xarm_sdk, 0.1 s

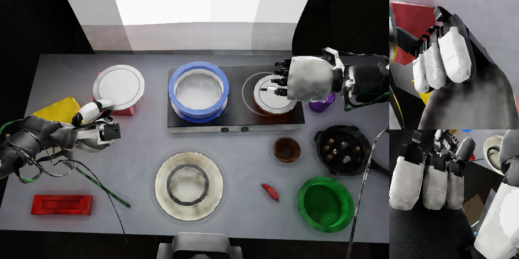R 502 -192 218, -17 35 -92, -4 -94 -34, 36, tips 44 103 67, 46 40 73, 26 75 5, 39 74 -10, 51 73 -28. L 504 261 133, 95 -28 -16, -16 4 -99, 3, tips 20 -86 73, 20 -56 74, 18 -73 13, 35 -73 3, 51 -72 -7. Camera 150 -8 870, 36 4 -93, 2 -100 -4
right.set_servo_cartesian([502.3, -191.9, 217.8, -159.5, 10.0, 1.1])
right.set_gripper_position(316)
right.move_thumb(43.6, 102.7, 67.2)
right.move_index(46.5, 40.3, 73.4)
right.move_middle(25.7, 74.6, 4.9)
right.move_ring(39.1, 74.2, -9.8)
right.move_little(51.4, 73.0, -27.9)
left.set_servo_cartesian([503.9, 261.0, 132.9, -99.3, -0.3, -106.2])
left.set_gripper_position(29)
left.move_thumb(20.5, -86.2, 73.1)
left.move_index(19.5, -55.5, 73.6)
left.move_middle(17.5, -73.0, 13.3)
left.move_ring(34.6, -72.6, 2.8)
left.move_little(51.2, -71.7, -7.1)

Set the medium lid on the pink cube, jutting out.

right.set_servo_cartesian([502.3, -191.9, 217.8, -159.5, 10.1, 1.1])
right.set_gripper_position(368)
right.move_thumb(43.6, 102.5, 67.2)
right.move_index(46.5, 41.1, 73.2)
left.set_servo_cartesian([507.5, 283.6, 121.3, -99.5, 0.2, -102.1])
left.set_gripper_position(0)
left.move_thumb(20.5, -86.4, 73.1)
left.move_index(19.5, -55.4, 73.6)
